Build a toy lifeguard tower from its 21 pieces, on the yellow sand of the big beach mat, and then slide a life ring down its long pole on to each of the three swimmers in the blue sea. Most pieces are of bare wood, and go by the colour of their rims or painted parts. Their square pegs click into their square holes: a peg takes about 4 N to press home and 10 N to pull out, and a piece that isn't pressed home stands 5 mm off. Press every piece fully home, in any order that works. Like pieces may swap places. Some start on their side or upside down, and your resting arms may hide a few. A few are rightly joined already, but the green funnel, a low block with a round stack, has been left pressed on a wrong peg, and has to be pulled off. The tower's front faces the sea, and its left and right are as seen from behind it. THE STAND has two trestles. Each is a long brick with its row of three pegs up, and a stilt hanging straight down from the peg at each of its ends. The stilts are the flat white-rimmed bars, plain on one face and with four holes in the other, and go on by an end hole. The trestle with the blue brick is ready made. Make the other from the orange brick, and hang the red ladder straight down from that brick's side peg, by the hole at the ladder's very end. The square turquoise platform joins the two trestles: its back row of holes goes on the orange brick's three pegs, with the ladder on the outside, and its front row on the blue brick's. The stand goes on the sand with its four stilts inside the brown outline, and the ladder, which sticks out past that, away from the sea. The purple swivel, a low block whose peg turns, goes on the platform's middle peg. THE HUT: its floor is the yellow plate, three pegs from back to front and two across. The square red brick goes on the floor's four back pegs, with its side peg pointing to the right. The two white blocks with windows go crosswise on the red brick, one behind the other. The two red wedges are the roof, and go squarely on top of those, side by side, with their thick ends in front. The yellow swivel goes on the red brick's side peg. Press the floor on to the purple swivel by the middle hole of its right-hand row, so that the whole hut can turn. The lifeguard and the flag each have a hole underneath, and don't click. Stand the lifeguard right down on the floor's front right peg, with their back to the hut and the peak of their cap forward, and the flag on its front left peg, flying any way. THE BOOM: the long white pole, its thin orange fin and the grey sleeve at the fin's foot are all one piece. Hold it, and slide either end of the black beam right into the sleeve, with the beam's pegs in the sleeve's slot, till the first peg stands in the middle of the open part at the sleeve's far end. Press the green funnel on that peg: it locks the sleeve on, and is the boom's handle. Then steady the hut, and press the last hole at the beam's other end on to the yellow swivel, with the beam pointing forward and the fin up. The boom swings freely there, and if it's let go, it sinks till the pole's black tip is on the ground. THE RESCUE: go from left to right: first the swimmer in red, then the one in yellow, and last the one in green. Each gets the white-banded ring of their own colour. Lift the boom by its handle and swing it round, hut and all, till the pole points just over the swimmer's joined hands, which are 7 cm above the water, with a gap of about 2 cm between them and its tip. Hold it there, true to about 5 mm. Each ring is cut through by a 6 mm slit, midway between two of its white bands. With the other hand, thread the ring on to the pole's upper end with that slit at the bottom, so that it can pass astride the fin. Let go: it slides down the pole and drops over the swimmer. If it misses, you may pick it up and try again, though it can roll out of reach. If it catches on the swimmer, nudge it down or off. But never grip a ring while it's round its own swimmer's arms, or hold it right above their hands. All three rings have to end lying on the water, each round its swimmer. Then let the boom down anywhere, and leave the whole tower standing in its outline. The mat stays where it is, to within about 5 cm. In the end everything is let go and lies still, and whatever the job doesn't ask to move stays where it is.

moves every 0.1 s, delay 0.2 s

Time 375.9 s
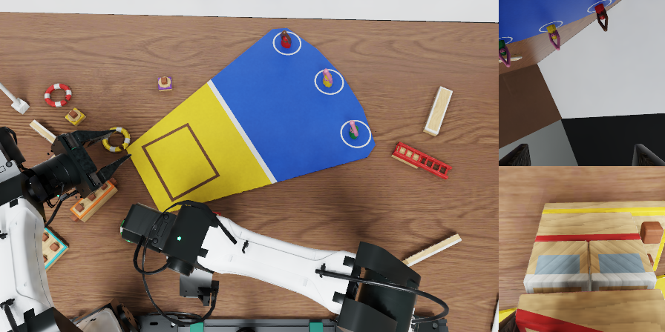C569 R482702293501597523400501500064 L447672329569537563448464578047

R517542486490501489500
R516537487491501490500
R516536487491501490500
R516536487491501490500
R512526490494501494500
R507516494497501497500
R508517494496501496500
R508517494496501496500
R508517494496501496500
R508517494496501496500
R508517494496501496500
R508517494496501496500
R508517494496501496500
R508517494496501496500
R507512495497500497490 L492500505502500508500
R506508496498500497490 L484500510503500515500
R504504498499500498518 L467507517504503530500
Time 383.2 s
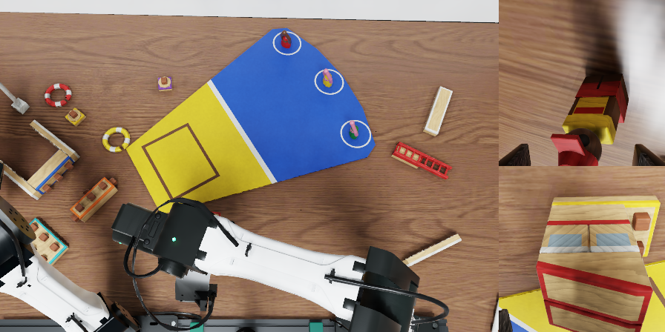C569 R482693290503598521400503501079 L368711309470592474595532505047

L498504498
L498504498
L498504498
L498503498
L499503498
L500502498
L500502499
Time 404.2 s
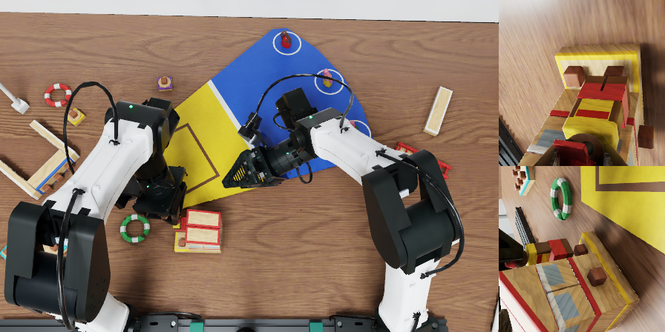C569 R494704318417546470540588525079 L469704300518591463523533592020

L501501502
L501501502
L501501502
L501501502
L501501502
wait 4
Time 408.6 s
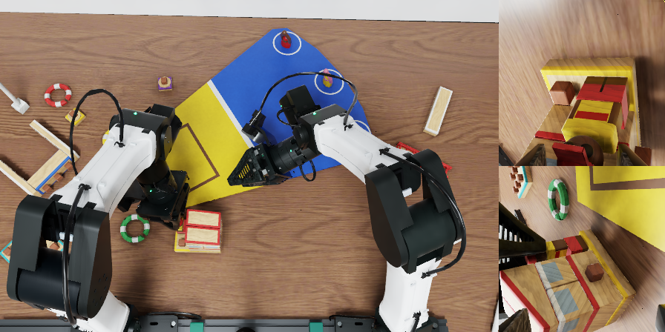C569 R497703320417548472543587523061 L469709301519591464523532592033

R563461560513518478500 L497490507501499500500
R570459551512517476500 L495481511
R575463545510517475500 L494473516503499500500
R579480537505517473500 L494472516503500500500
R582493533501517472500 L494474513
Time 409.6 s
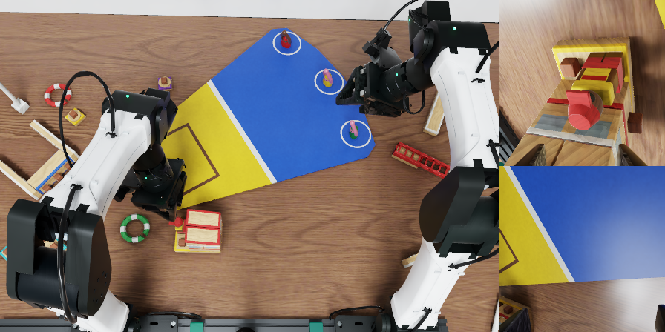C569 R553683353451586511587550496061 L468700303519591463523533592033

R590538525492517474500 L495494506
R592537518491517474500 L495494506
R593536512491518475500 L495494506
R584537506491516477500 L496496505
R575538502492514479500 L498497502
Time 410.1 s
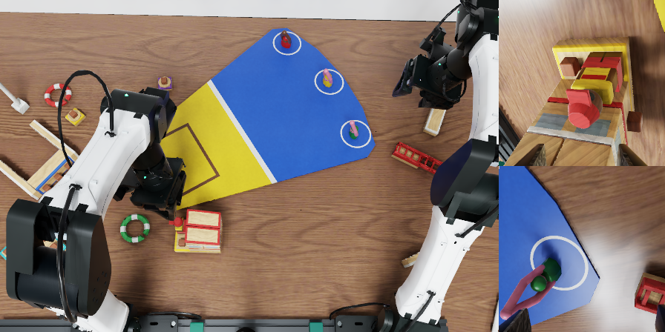C569 R588695363479597512593524472061 L468699304519591463523532592033

R550538496491509485500 L499498501
R530537494492505490500
R514528495493502494500
R507523492492502496500
R506518494494501496500
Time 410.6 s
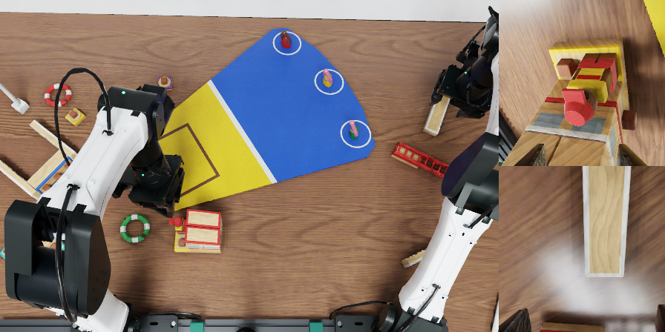C569 R609705363496600508590507458061 L468699304519591464523531592033

R505517494494501497500
R505516495494501497500
R505514496495501497500
R505514496495501497500
R505514496495501497500
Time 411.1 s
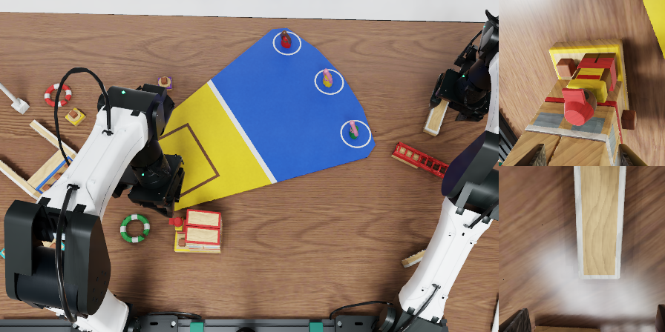C569 R609707362497600506590505457061 L467699304519592464523531592033

R505514496495501497500
R505514496495501497500
R504513497495501498500
R502509498497501499500
R501503501
R501496502
R500496501
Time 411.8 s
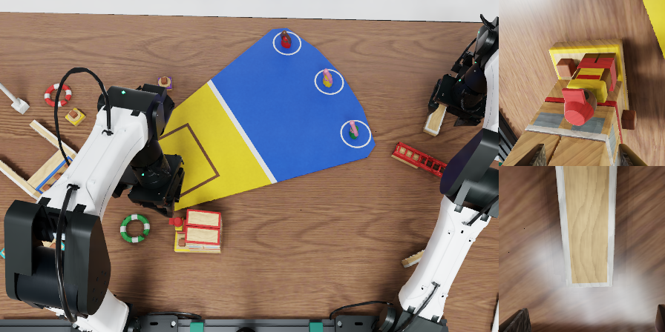C569 R610711361498600501590502456061 L467699304519592464523531592033

R500496501
R500496501
R500496501
R500496501
R500496501
R500496501
R500496501
R500496501
R500497501
R500496501
R500496501
R500496501
R500501501
R500505502
R500513502
R500519501
R499523500
R499523498
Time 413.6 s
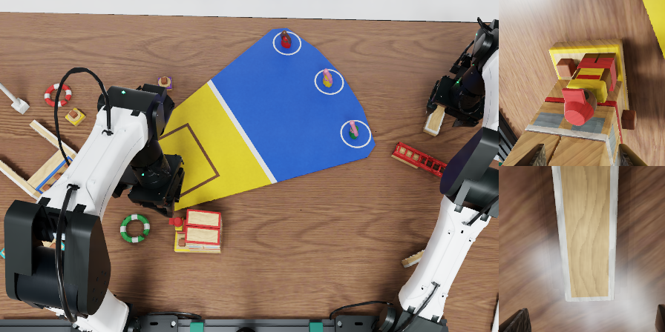C569 R611715362499600502590502456061 L467699304519592464523531592033

R499518499
R499516498
R499510499
R499506499
R499503500
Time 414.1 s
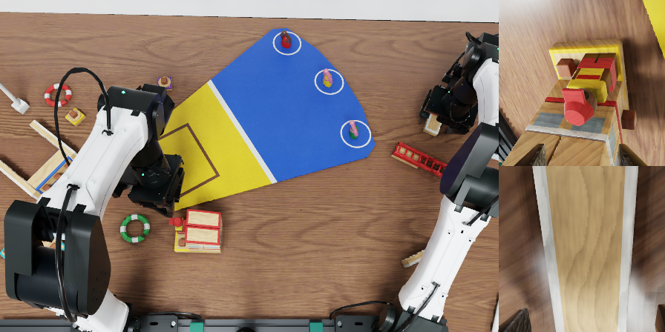C569 R611723362499600502590502456061 L467699304519592464523531592033

R499503500
R499503500
R499503500
R499503500
R499503499
R499502499
R499502499
hold
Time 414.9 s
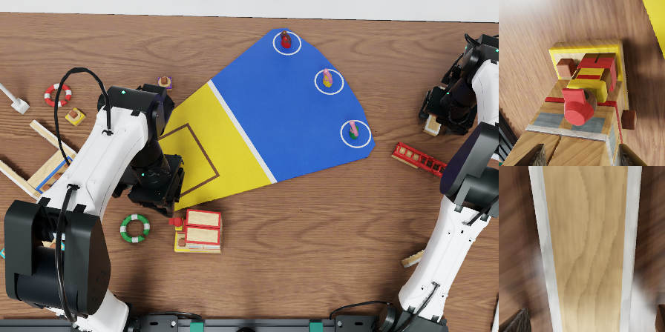C569 R611724362499600502590502456061 L467699304519592464523531592033

R499501500500499499460
R499501500500499499460
R499500500500499500460
R499500499499499500470
R498500500500499500470
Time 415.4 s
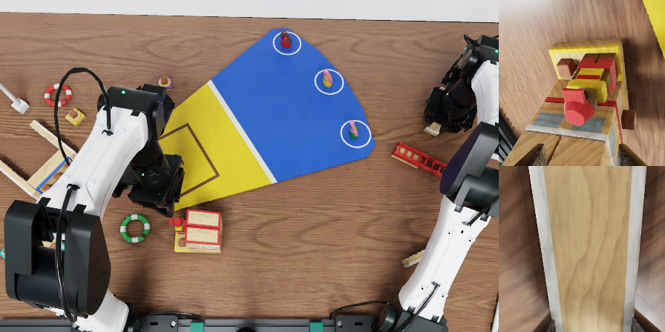C569 R611724362499600502590502456031 L467699304519592464523531592033

R499500500500499500470
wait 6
R499492501
R500483503501500499490
R495470505502498499490
R491459509503497499490
R475451510504493499490
R459449511506489498490
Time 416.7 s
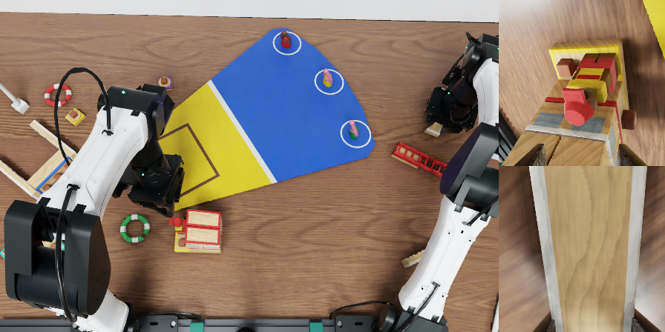C569 R610721360498600499590501456031 L467699304519592464523531592033

R438451502504484499490
R426446495504482499490
R422445485504481500490
R422448480504480500490
R426452473503480501490
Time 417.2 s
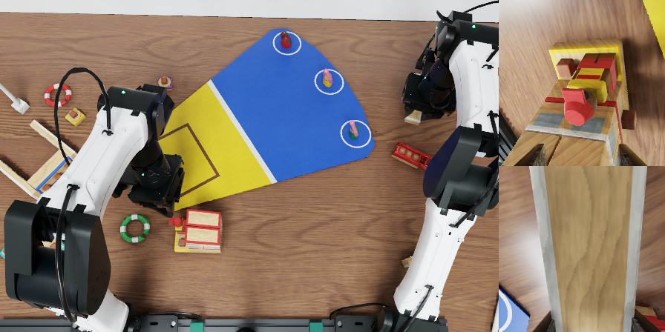C569 R590707360499600498596500472031 L467699304519592464523531592033

R428455469503480501490
R429467470503480501490
R429477474504479501490
R427505479501479501490
R426526483499479500490
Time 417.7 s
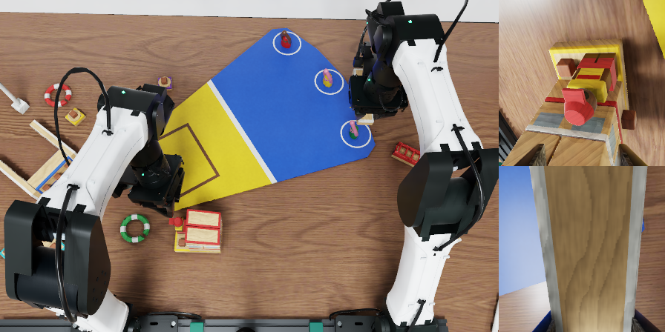C569 R558693351500600499600500500031 L467698304519592464523531592033

R426535481498479500490
R427539478498479500490
R430542473497479500490
R433541468497480500490
R447537471498483500490
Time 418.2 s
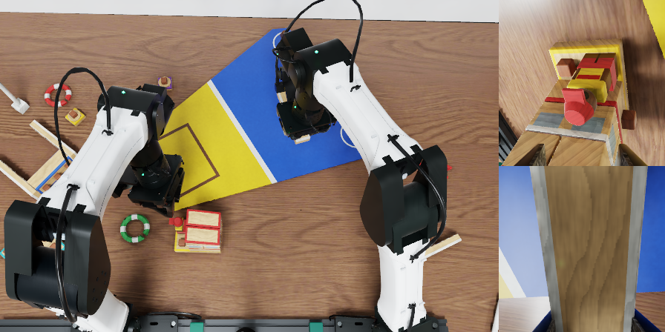C569 R527704344500600500595500531031 L467698304519592464523531592033

R460535474498487500490
R479528485499493500490
R491523493499496500490
R497519498500499501490
R498517500
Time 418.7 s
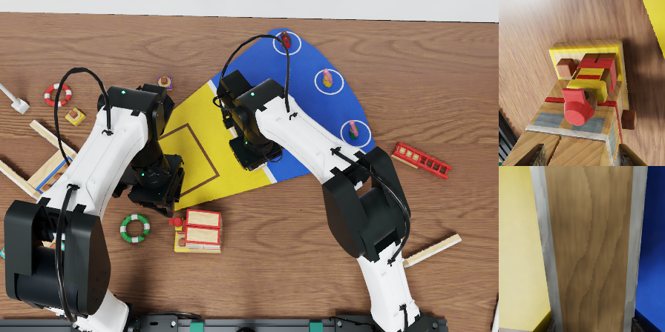C569 R508718335500600500587500549031 L467698304519592464523531592033

R499514499
R498510499499499501490
R498508499
R498506498
R498504498
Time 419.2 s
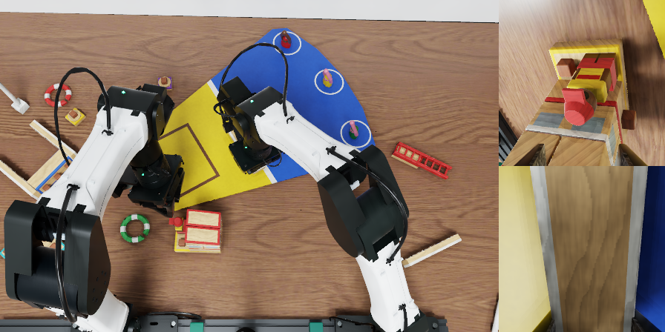C569 R507722336499600501587500549031 L467698304519592464523531592033

R498504498
R498504498
R498503499
R498503499
R497503499
R497503499
R497503499
R497503499
R498503499
R498503499
R498502500
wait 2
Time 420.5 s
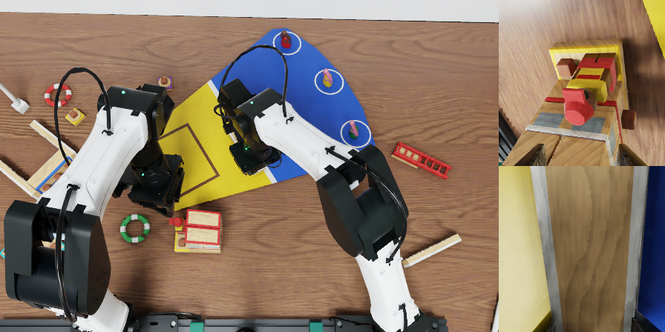C569 R508723335499600501587500550031 L467698304519592464523531592033

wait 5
R499501500500500500519 L491499502502494500526
R499501500500500500519 L482499504505488500526
R499501500500500500517 L459501508509475500512
L442505509509465501500
R497487503502500502500 L429508503508458502500
R495474506504500503500 L426509498508455502500
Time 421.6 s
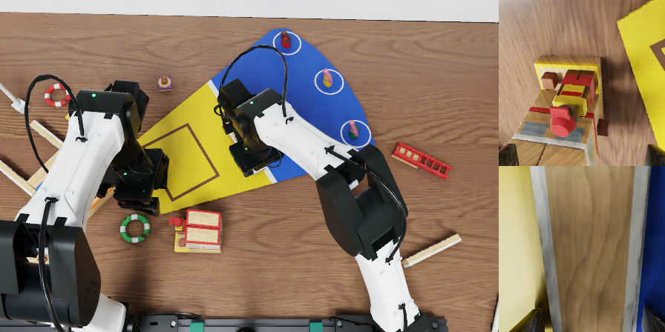C569 R508723336499600501587500550048 L458697309524594477507522597058

R495465506504500503500 L425509487508454503500
R495456506505501504500 L426508481508453503500
R505449511505508504500 L439512477506459503500
R515443517505515504500 L451516477505465502500
R530439527507531505500 L473524484501477499500
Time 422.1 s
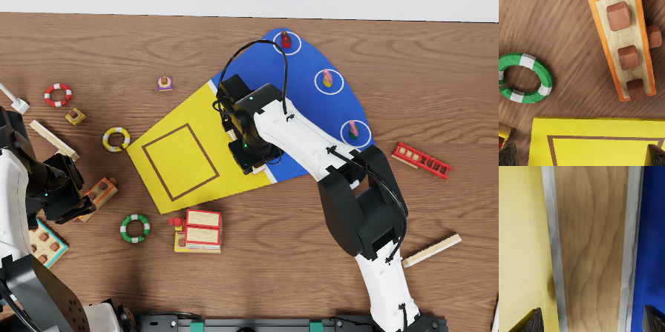C569 R508720335500600500586500550048 L423697310522597512446502584058

R543439534508544505500 L487529491498486496500
R555442533507554504511 L500524496497493495500
R558444531506559504511 L504520496496496495500
R560446525506562504506 L506516496496498495500
R561446522507563503500 L505515497497498495500
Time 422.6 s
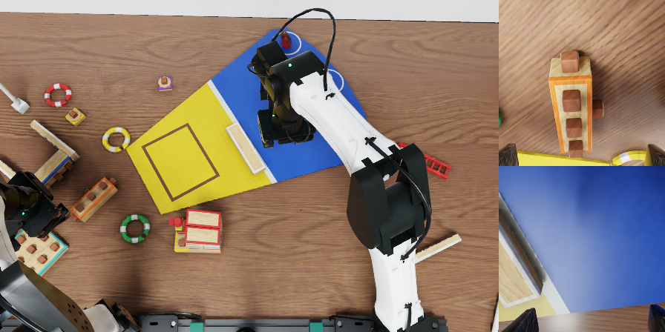C569 R523706344500600500599500511056 L411702307515596522427496568058

R562449516507563503500 L505515497497498495500
R563453513508564502500 L505515497497498496500
R564468508506564502500 L505515496497499495500
R564480504505564501500 L506514496497499495500
R564490498504564501500 L506514496497499495500
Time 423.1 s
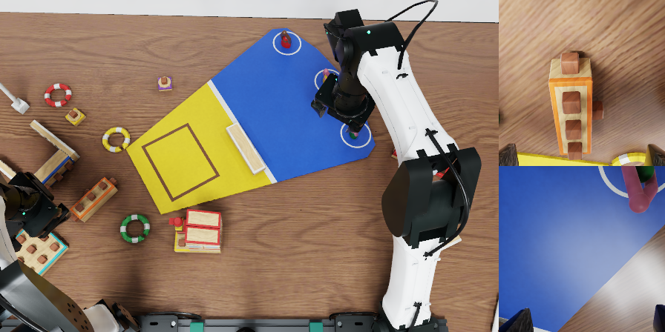C569 R549695351500600501579500439059 L411702307515596522426496567058

R563496494503564501500 L506514496497499495500
R563502490502564500500 L506514496497499495500
R562505488501564500500 L506514496497499495500
R557509484500561500500 L506514496497499495500
R552510483500557499500 L504511498497499496500
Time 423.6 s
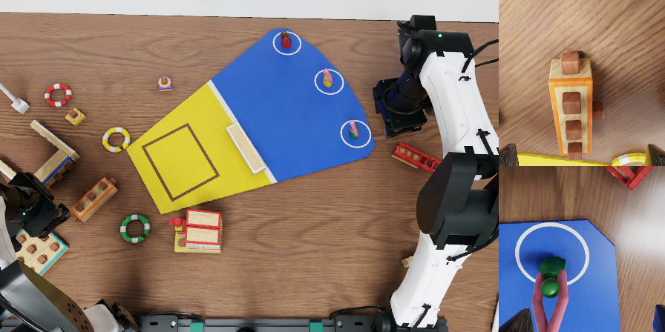C569 R575699351501600500512500401059 L411703307515596521426497567058

R534509486501542499500 L502506499
R518508490502530498500 L501502500
R507502493503518498500
R503496495503511498500
R503489497503507498500
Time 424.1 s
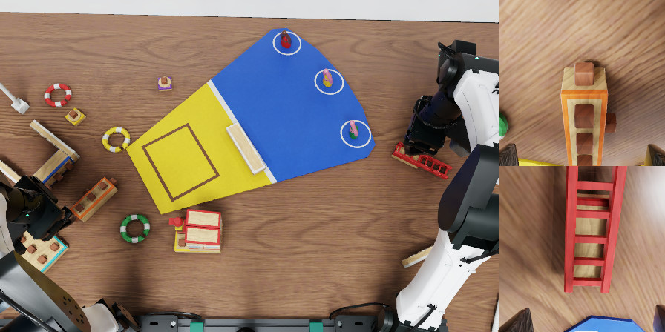C569 R590710346500600496459497409059 L412706306518597519426501567058

R503486498503505498500
R503485498503504498500
R503485498503504498500
R503485498503504498500
R503485498503504498500
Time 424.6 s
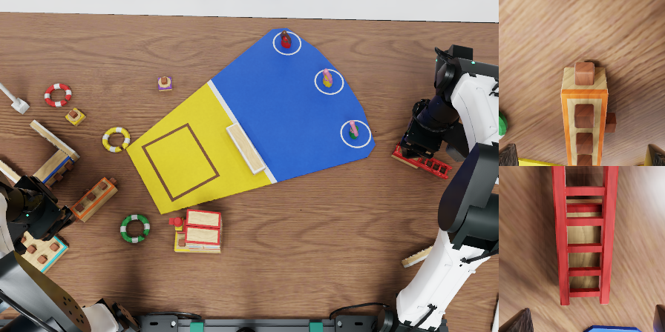C569 R590712346500600496455496411059 L413706306518597519425501566058

R503485498503504498500
R503485498503504498500
R503487498503503498500
R503489497502503499500
R503490497502502499500
R503490497502502499500
R503490497502502499500
R503490497502502499500
R503490497502502499500
R503491498502502499500
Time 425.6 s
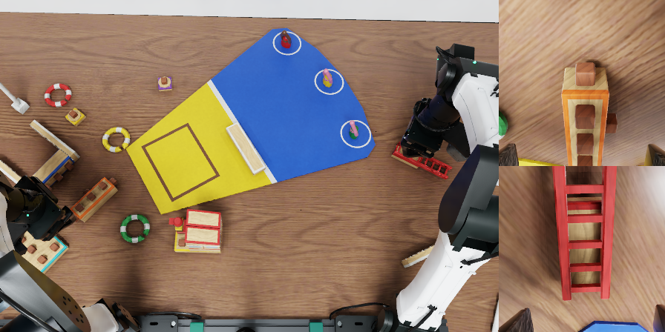C569 R590710346500600497454498411059 L413706306518597519425502566058

R503495499
R502499499
R501501498
R501501498
R501501499
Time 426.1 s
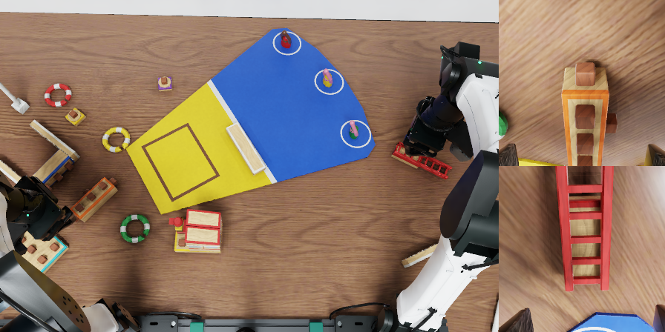C569 R591708346501600500453500412059 L413706306518597519425502566058

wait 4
R501505500 L500504501
R501509500 L500508502
R501518500 L501516502
R501525500 L502522503500499500500
R500530499 L504525503
R500533498497501499500 L506525503
R500532497496501499500 L506520503
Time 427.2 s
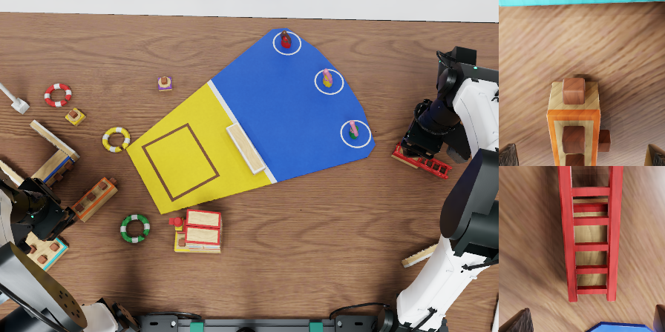C569 R591711346501600502452502412059 L412712307517596520425500566058

R500532496495500500500 L506516502
R499526496495500500500 L504510502
R499520496496499500500 L503506501
R499516496496499499500 L502502501
R499515497496499499500
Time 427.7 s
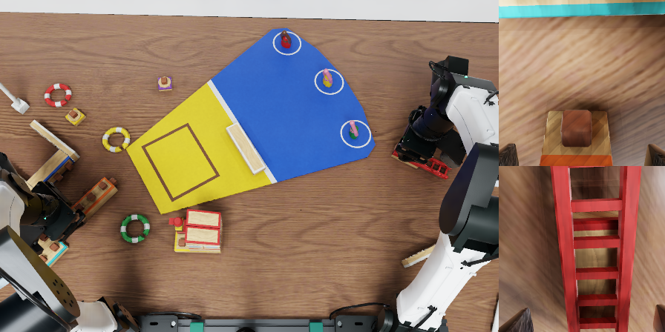C569 R591718347501600502451503413059 L413719308518596520424501565058

R500514497496499499500
R500514497496499499500
R500514497496499499500
R500514497496499499500
R500514497496499499500
R499511498
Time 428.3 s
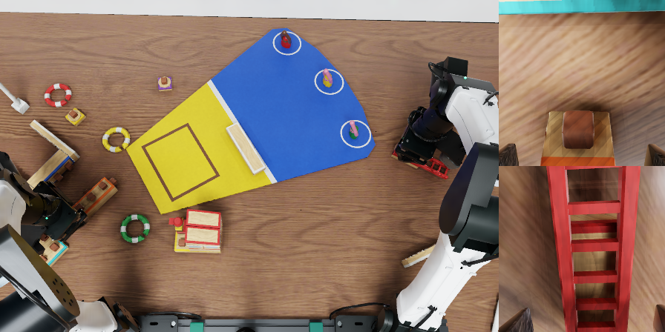C569 R591719346501600502451502413059 L414720308518596520424501565058

R499505500
hold
hold
R500500501501500500460 L500500499500500500460
R499500501501500500460 L500500499501500500460
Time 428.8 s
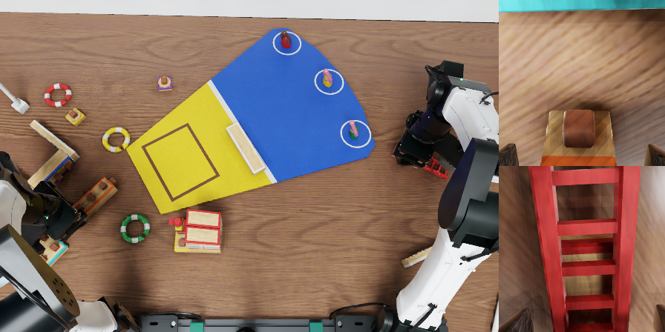C569 R591722345502600498451499413059 L414720308518596520424501565058

R499501500500500500461 L500500499501500500462
R499500499500500500470 L500500499500500500470
R499500500500500500470 L500500499500500500470
R499500500500500500470 L500500499500500500470
hold
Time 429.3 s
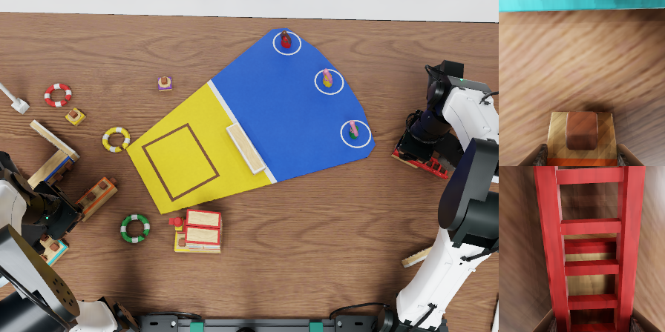C569 R592722346502600499451500413031 L414720308518596520424501565031

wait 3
R500486503502500500490 L496488502502500501490
R501471507505500499490 L493475505504500503490
R499457508506499499490 L495466510506502504490
R497444512508498499490 L494457516508504505490
R485430514511494498490 L500460535516511507490
R473423514513490498490 L509468551522519507490
R455420509514484498490 L530477563529529506490
R445419505515481499490 L544480569533535506490
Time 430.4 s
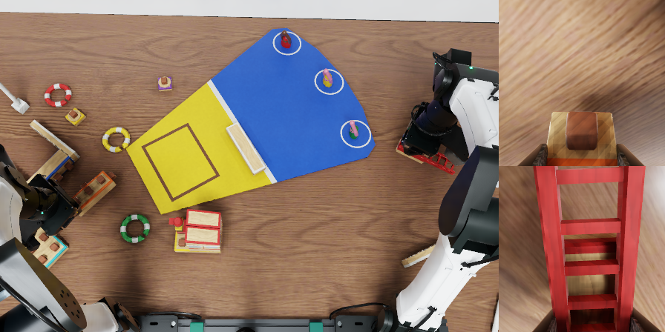C569 R589710345502600499453500412031 L415712312517596523428497569031

R438427493515478499490 L560479564535539504490
R435436484515476500490 L570478554534541503490
R434441474514474500490 L576471544535542502490
R435446466513473501490 L580466538536543502490
R438451457513473501490 L585464524535542502490
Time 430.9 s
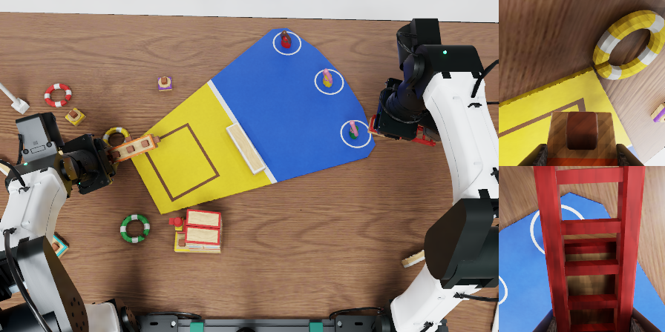C569 R564684344502599514478515404031 L436707339528580553467456583031

R442454452513472502490 L587461516535542501490
R447455444513472503490 L588460501535542501490
R452456440513471504490 L587457493536542500490
R461462441512472504490 L585459480535541500490
R467468444511474504490 L583457472536540499490
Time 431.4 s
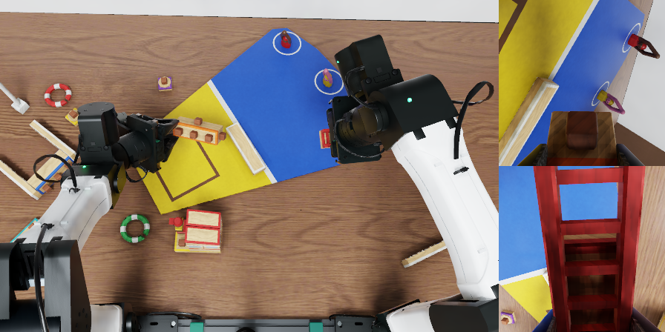C569 R536666327491595530514531406031 L471694347560551562509419559031

R476491463503481500490 L578459460536540498490
R482510480497487496490 L574459452536539497490
R489521495494493493490 L560465450532535497490
R493523500493495493490 L549469452529530496490
R498514500496496495490 L529477465521521497490
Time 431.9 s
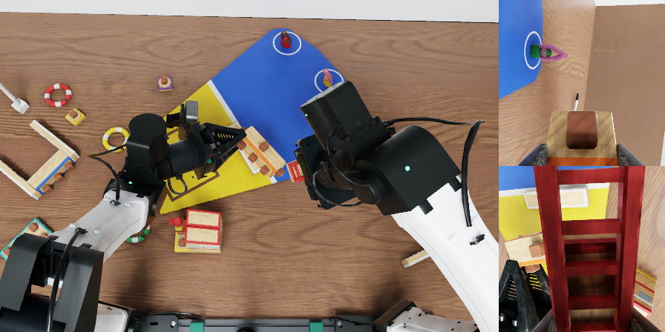C569 R522659312480592533537539415031 L504681334589523540522403507031

R500506498498497497490 L517484477513513498490
R501501497500497498490 L507488488508507499490
R501500497500497498490 L504488493507505499490
R501500496500497499490 L502489495507503499490
R501500496500497499490 L502489496506503499490
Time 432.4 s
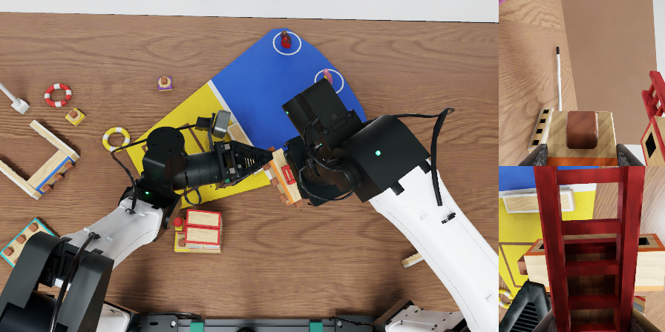C569 R521664312483594528539533414031 L513676323596514524517403486031

R501500496500497499490 L502489496506503499490
R500499496500497499490 L502489496505503499490
R500499496500497499490 L502489496505502499490
R500499497500497499490 L502489497505502499490
R501499497500497499490 L502489497505502499490
